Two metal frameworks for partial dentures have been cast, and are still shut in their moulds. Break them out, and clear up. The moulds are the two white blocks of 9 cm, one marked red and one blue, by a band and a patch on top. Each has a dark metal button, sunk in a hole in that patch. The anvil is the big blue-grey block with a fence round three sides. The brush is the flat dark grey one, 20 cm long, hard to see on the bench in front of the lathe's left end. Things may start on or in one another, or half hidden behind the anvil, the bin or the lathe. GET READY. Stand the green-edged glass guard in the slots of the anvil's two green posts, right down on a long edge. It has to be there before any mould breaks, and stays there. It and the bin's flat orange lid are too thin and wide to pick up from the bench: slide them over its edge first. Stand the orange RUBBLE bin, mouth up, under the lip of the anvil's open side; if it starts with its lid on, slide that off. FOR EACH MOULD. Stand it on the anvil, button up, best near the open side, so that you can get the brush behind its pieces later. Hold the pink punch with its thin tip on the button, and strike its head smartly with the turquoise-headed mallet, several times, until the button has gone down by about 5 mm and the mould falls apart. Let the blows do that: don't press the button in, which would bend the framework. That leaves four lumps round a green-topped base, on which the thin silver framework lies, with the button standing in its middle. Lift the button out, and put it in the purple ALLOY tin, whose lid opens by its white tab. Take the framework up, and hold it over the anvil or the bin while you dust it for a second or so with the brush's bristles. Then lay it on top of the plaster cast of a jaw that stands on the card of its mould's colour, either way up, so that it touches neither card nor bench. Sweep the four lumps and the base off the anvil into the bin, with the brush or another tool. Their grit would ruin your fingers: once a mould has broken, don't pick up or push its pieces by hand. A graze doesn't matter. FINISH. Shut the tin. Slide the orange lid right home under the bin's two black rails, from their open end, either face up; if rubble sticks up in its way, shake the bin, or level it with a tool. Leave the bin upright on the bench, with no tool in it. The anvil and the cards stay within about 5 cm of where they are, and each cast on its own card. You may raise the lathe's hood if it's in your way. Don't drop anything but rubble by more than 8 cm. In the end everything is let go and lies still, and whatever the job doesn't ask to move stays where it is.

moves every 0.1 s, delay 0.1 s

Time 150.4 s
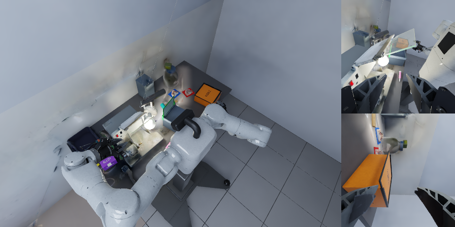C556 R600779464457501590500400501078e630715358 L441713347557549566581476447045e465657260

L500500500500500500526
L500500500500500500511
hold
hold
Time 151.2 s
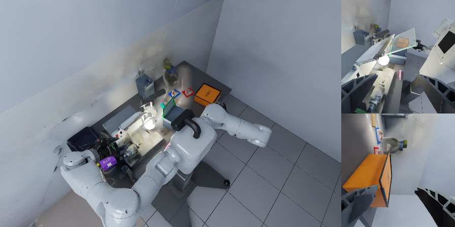C556 R600779464457501590500400501078e630715358 L441713347557549566581476447077e465657260

hold
hold
hold
hold
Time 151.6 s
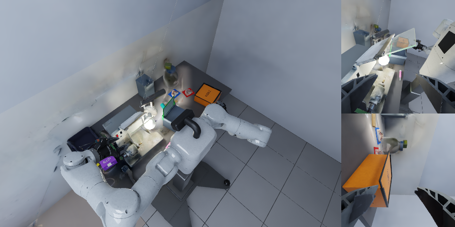C556 R600779464457501590500400501078e630715358 L441713347557549566581476447077e465657260

hold
hold
hold
hold
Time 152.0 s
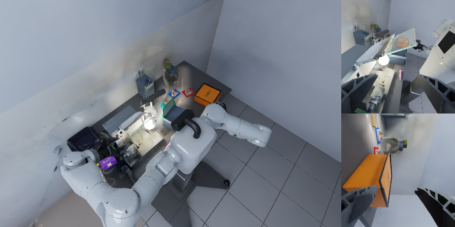C556 R600779464457501590500400501078e630715358 L441713347557549566581476447077e465657260

done
